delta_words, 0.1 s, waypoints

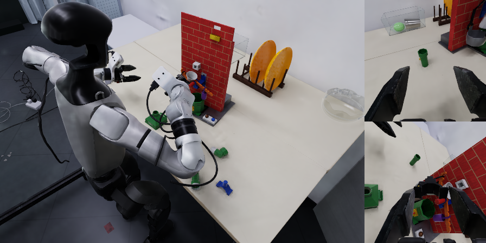R -28 488 658, -15 35 92, 68 -64 35, 43. L -193 564 832, 85 25 45, 43 14 -89, 59. Camera 683, 0 72 70, 100 0 0

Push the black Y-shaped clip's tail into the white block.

R right 10 up 45 away 27 tipaway 21 cw 14 tipleft 14 close 43 L right 0 tipaway 0 open 1
